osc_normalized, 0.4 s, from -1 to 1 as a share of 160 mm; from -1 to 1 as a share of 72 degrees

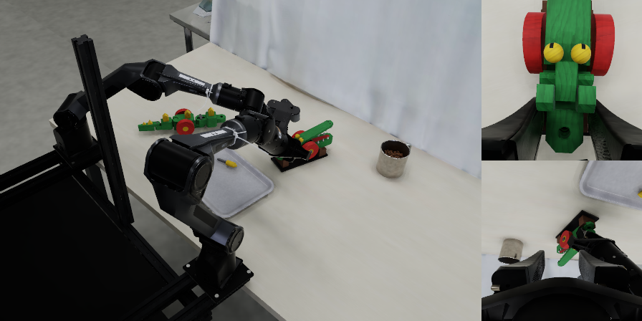R 282 -240 186, 63 13 -76, -20 98 0, 44. L 401 -144 58, 47 -16 -87, -32 -95 0, 40. Camera -424 -796 967, 52 52 -68, 71 -70 0

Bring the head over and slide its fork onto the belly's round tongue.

[0.051, 0.028, 0.128, -0.018, -0.067, 0.031, 0.21, 0.014, 0.003, 0.204, -0.020, -0.012, -0.006, 1.00]
